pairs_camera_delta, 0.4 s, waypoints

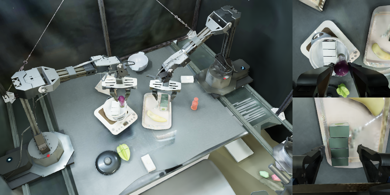R 90 9 1218, -1 62 78, -99 -12 8, 61. L -116 5 1099, 0 62 78, 100 -2 1, 27. Camera 1005, 0 -63 -78

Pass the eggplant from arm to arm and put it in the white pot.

R: position x=+2 y=+6 z=+8 rotation rx=-0.1 ry=+0.5 rz=-0.1 grip=+1 | L: position x=+0 y=+10 z=+12 rotation rx=-0.1 ry=-0.5 rz=+0.2 grip=-27
